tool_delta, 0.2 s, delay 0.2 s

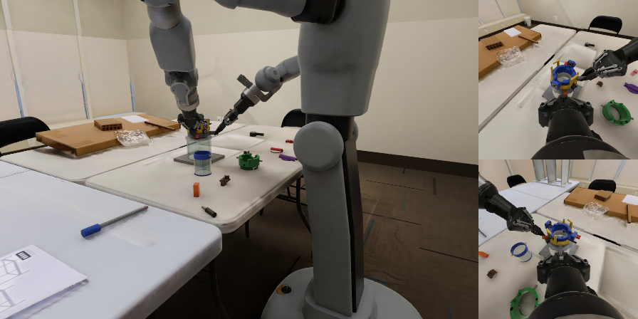R -95 256 1225, -70 71 -3, -4 0 100, 12. L -173 256 1157, 0 76 65, 100 0 -1, 0. Camera 371, 0 29 96, 100 0 0

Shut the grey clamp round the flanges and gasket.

R500500500500500500488 L501503500500500500500
